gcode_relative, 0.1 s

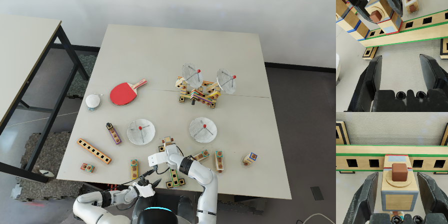R 304 -29 79, 1 -3 -100, 96 28 0, 51. L 236 40 62, 65 -71 -27, -73 -51 -45, 50. Camera 65 -12 1050, 47 2 -88, 6 -100 1

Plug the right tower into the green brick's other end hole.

T1 G91 G1 X2.8 Y-8.8 Z18.9 A0.6 B-1.4 C-2.4 S51.9
T2 G91 G1 X0.0 Y0.0 Z0.0 A0.0 B0.0 C0.0 S52.0
